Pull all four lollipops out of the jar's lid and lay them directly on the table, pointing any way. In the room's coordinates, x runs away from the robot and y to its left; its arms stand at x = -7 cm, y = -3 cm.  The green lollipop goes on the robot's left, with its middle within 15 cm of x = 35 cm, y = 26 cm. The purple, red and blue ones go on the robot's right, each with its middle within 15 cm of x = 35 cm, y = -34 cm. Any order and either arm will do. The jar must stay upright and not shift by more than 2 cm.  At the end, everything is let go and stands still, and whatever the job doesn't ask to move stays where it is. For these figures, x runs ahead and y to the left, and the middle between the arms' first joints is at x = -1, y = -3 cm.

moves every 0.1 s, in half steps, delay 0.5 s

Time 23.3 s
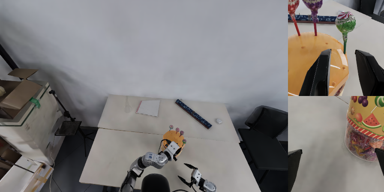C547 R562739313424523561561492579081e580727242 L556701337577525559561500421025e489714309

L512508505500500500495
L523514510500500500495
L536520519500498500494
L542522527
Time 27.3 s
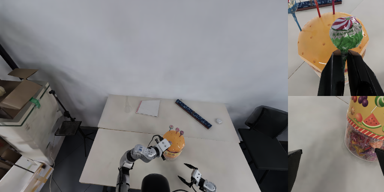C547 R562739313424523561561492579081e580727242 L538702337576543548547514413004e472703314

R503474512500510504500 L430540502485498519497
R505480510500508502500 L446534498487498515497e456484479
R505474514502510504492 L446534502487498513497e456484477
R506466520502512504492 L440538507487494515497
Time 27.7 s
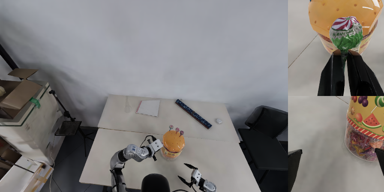C547 R562739314424523561561492579079e580727242 L526708336571555544544514411004e460700312

R504458522502516504500e512482499 L433544509485494517497
R503466516502512504500 L444534508489494515497
R503464518502514504491 L443532513489492515497e472490480
R506458526502516506491 L437534513487490515497e470484474
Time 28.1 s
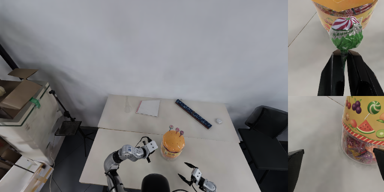C547 R562735315427522564565493576073e580726242 L515714336565565540543512411004e454698309

R506450528502518506495 L427546516485488519497
R506462522502514504500 L449534512489492513497
R506462522502516504490 L445536514489490515497
R506456528502518506490 L435542515487488517497e480484479
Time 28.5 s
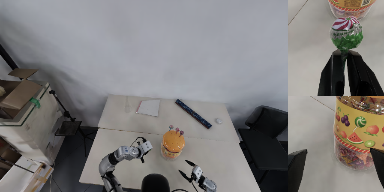C547 R562730319432519570571494570066e582724242 L506721336558574535543509410004e448697305

R504450530502520506494 L423550518483486519497e480482477
R506464522502516504500 L443538515489488513497
R506466522502516504490 L445540514487488513497
R506460530504518504490 L439542517487486515497
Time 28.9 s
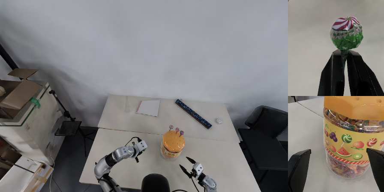C547 R563723323438517577577495563057e583723243 L496727337549581531546506412004e444695302

R505454534504520506495 L425548520485484519497
R504468524502516504500 L441536519489486515497
R504472526500516504490 L437536517489486515497
R505468532502518504490 L433540519487486517497
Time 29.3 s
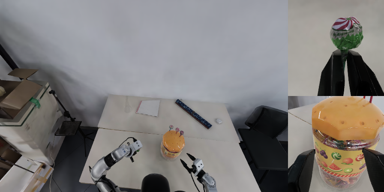C547 R564716328446513583583496555047e585721246 L486735338539588526550503414004e442694299

R503462536502520506495 L427548520485484519497
R504478526500514504500 L441534517491486517497
R504482524500512504492 L443534515489488515497
R504484526500514502492 L443536515489488515497
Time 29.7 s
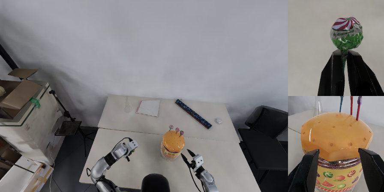C547 R564709333454510588588497547038e587720251 L476743340529594520556500417004e442694300

R504482528500514502495 L441538517489488517497
R504488524500512502500 L447532514491488515497
R505492518500510502500 L457524509493490511497
R505492516500508502500 L468520507495490510497
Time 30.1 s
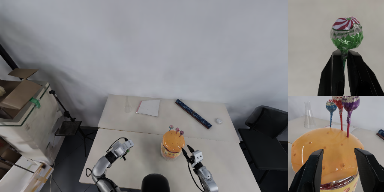C547 R564703338461507592592498539030e588719257 L467750342519597513561499421004e443695301

R505492514500508502500 L476522504497492508497
R505494514500506500500 L480522504497492508497
R505496512500506500500 L480518504497492508497
R507494511 L482516505497494508497
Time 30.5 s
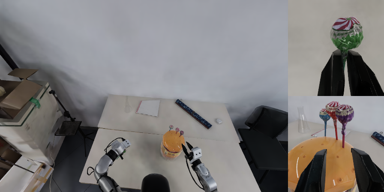C547 R563700342467505594594499533025e589718261 L460756344511599507565498424004e446697303

R507492511500506500500 L480516504496494506497
R507492511500506500500 L480516504496494506497
R505496508 L484512501498494506497
R506498506 L486506501500496504497
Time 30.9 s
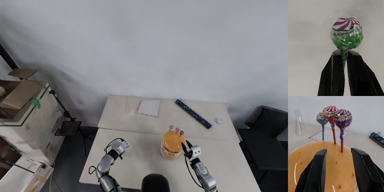C547 R563699343470505595595500530025e589717263 L459759344508600504567498426004e448699305

R506496504 L486502501
R506496504 L488498503
R506496504 L488498503
R506496504 L488498503
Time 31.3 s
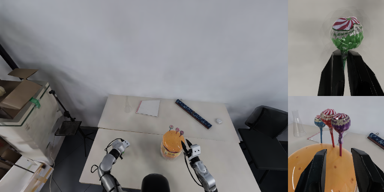C547 R563698345471504596596501529025e589717264 L458762344505600502568498426004e449700306

R506496502 L490498501
R504498502 L492500501
L496500500
hold
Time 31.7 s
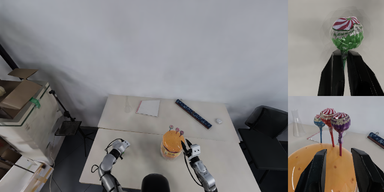C547 R563698345472505596596501528025e589717265 L457763344505600502568498427004e449701306

hold
hold
hold
R497504512502500500494 L500500500500500500518
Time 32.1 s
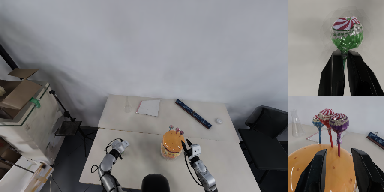C547 R563698345472505596596501528025e589717265 L456762344504600502569499427004e449701306

R494510525502500500494 L500500500500498500518
R491516541500500500493 L500486500502500498513
R488520549 L500472500506500496500
R488518545 L504446506515500485500
R489518535 L513430511520502474500
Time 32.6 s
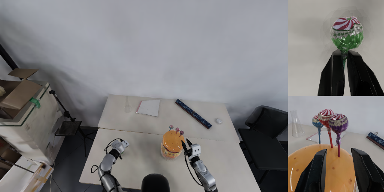C547 R564698346472504596596500528023e589717266 L456762344504600502569499427008e449700306

R492512523 L517440511518502476500
R495506512 L521446512518504476500
R494502506 L521450514518504476500
R494500504 L515458513515504481500
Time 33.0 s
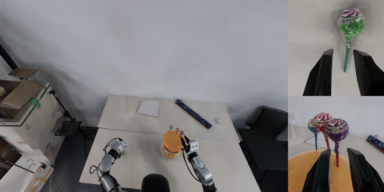C547 R562699353473503596596500527017e588717271 L454758345505600506570501428021e447698304

R494498502502498502484 L517478507507504487500
R496500500502500502484 L514492503501504492500
L510496501
L508496501
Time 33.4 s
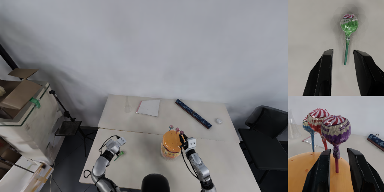C547 R562701356473505596596500527016e587717274 L454748347517597518571501429021e442694299

L508498499
L508498499
R498492500 L506498500
R498486500 L504498500
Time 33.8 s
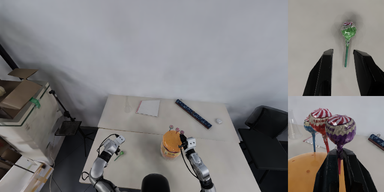C547 R561701357473504596596501527004e587718274 L456745348522595521570500428021e441693298

R498476500
R500468500
R500472500
R502480498
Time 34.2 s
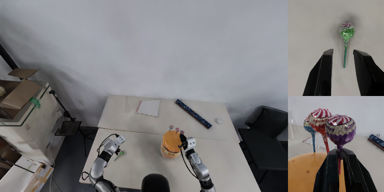C547 R561701357473504596596500527004e587717275 L456745348523595521570499428021e441693298

R502484494
R503482492
R501480492
R499480492
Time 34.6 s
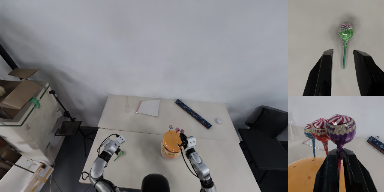C547 R561697357473503596596500527004e587716276 L457745348523595521569499428021e441693298

R500486494
R500492496
R500494498
R500496498
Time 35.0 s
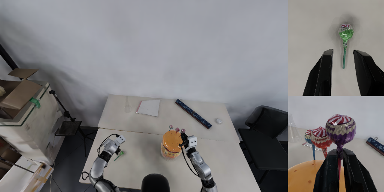C547 R561695356474504596596500526004e587714276 L457745348523595521569499428021e441693298

R500496498
hold
hold
hold
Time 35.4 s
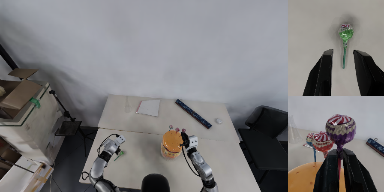C547 R561693355473504596596500527004e588713276 L457745348523595521569499428021e441693298

hold
hold
R517506491490502497497
R536514479482504495497
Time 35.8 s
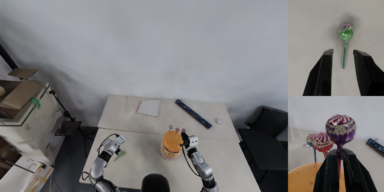C547 R561693355473504596596500527004e588712276 L457745348523595521569499428021e441693298

R552530470471506494497
R555544466467508495497
R548538472472508496497
R546542472472508496497
R548550472470508496497
R546550472472508496497
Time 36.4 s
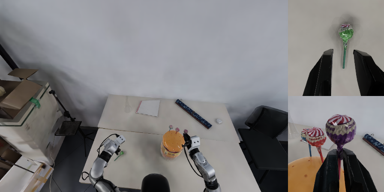C547 R567695352476514596597499524004e590709273 L457745348523595521569499428021e441693298

R544550474472508498497
R546556472470508496497
R546554474470508496497
R548556474469510494497
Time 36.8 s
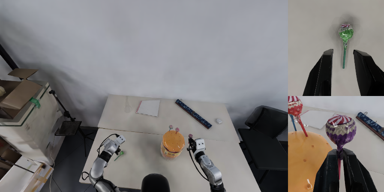C547 R576703347482532593598499519004e592705268 L457745348523595521569499428021e441693298

R548562474470510496497
R544566474470510496497
R546568474468510497497
R548570472465510495497
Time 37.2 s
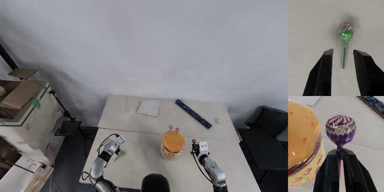C547 R583712342486549586599501516004e592703264 L457745348523595521569499428021e441693298

R546570472468510497497
R546570472468510497497
R546572472466510497497
R546568472468510497497
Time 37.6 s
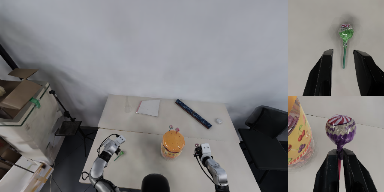C547 R589722338491563577599501511004e592700263 L457745348523595521569499428021e441693298

R548576468466510497497
R549582464464512497497
R547578466464512497497
R545580462464510499497
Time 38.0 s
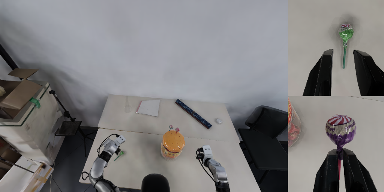C547 R596732334495576565600501506004e592699265 L457745348523595521569499428021e441693298

R543572464466510497497
R539566465468508497497
R534554471474506496497
R528538474482506495497
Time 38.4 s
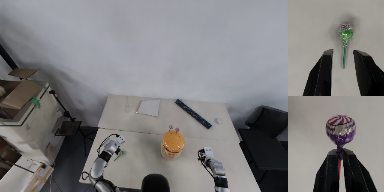C547 R603744331498586551600502501004e592699269 L457745348523595521569499428021e441693298

R521534480484504497497
R513528487486504497497
R511528487486502497497
R513526485488502497497
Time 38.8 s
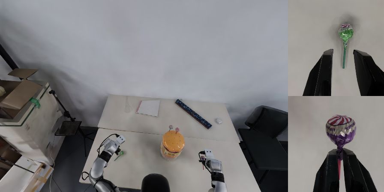C547 R608753327499593537600503496004e590702275 L457745348523595521569499428021e441693298

R511524487490502497497
R509524489490502497497
R509522489490502497497
R509518491490502497497
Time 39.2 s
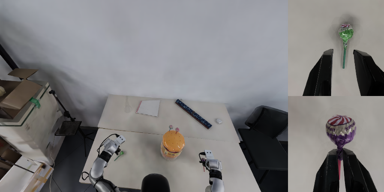C547 R609758326500595531600502494004e589704279 L457745348523595521569499428021e441693298

R509512489492500497497
R509508489494500496497
R507506491
R507504491
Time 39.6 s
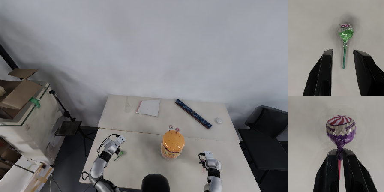C547 R610761326499596527600503493004e588705281 L457745348523595521569499428021e441693298

R505504492
R504504496
R502502496
R502502496
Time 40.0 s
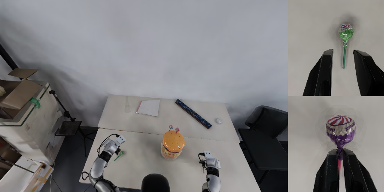C547 R610762325500597525600502492004e587705282 L457745348523595521569499428021e441693298

hold
hold
hold
R500502498500500500518
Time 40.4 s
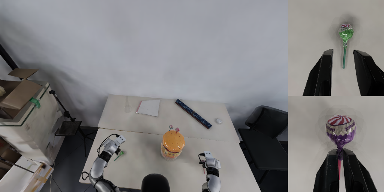C547 R611762325501597524600501493004e587705282 L457745348523595521569499428021e441693298

R500500500500500500518
R500498502502500500513
R500496504
R500498504
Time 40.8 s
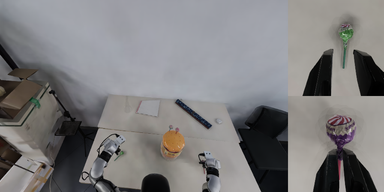C547 R611762324501597524600501493004e587705282 L457745348523595521569499428021e441693298

hold
hold
R498480502508498499500
R496460504514494499500
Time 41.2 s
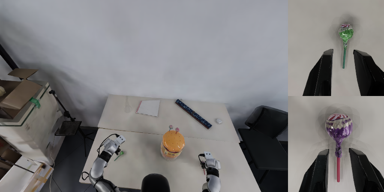C547 R611763324501597523600501493021e587706282 L457745348523595521569499428021e441693298

R475432514526490500500
R456414528536486501500
R435402537544482505500
R426396548548480504500
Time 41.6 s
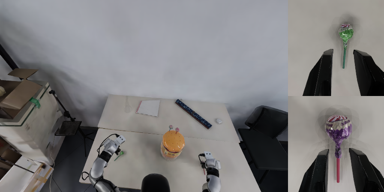C547 R611762324502597524600500493021e588705280 L457745348523595521569499428021e441693298

R422394550549480506500
R424390550551482506500
R426388548551482506500
R427390546551484506500
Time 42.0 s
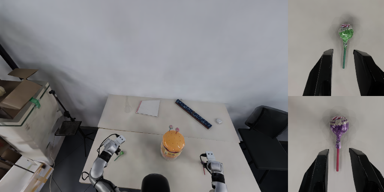C547 R608750325502592539600499498021e591701271 L457745348523595521569499428021e441693298

R425392544551484506500
R427402538547484508500
R428410534543484509500
R427410536543484509500
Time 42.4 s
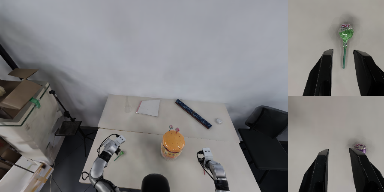C547 R596735332494579561600501509021e592699265 L457745348523595521569499428021e441693298

R425416536543484511500
R423422536543484511500
R421434536539486513500
R419440537537486513500
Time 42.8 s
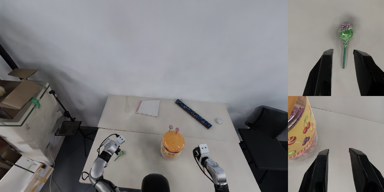C547 R583718339485558580598501519021e592701264 L457745348523595521569499428021e441693298

R440462525525490510500
R467484515514494505500
R485494509508498503500
R487490507508498503500
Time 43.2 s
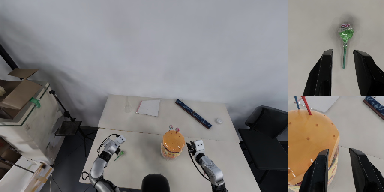C547 R569703346474534590596500528021e592704268 L457745348523595521569499428021e441693298

R487488507508498503500
R489490507506498502500
R492494505
R498496502
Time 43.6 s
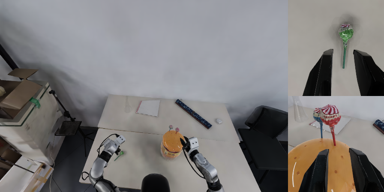C547 R561699350467522592594501533021e590707273 L457745348523595521569499428021e441693298

hold
hold
hold
R497504514
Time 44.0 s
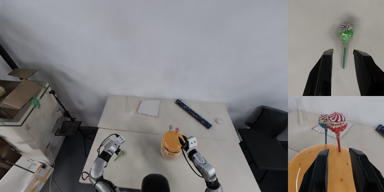C547 R558697351466519592594500535021e590708274 L457745348523595521569499428021e441693298

R494510529
R490518545502502502495
R488526551500502500495
R488522547
R491518541
R494512527
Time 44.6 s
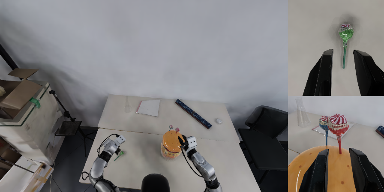C547 R558697353466518592594500535021e589708276 L457745348523595521569499428021e441693298

R497506516
R498500506500500500484
R496498502500498500484
hold
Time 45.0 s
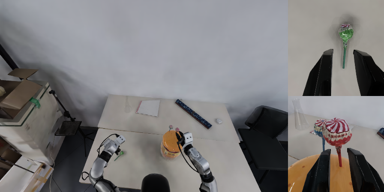C547 R555701361466518593594500534017e586710282 L457745348523595521569499428021e441693298

hold
hold
hold
R498490500
